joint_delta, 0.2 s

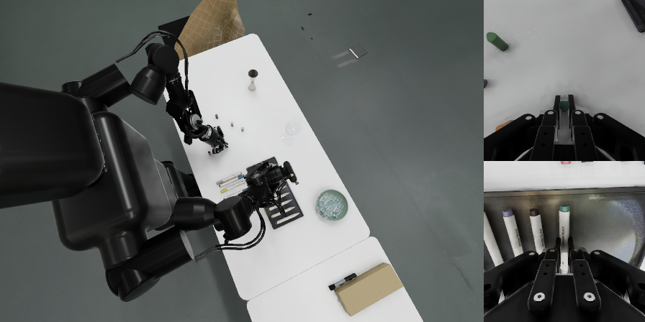R joints 85 4 -50 40 -1 36 -26, 447 -145 23, 12 -1 -99, 5 100 0, 11. L joints -82 12 42 -98 -134 -12 -32, 339 113 23, 40 -19 -90, -43 -90 0, 12. Camera 266 -243 1012, 11 25 -96, 91 -41 0

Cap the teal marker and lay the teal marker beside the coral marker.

R539480504548509495492494 L474516494471491508493490
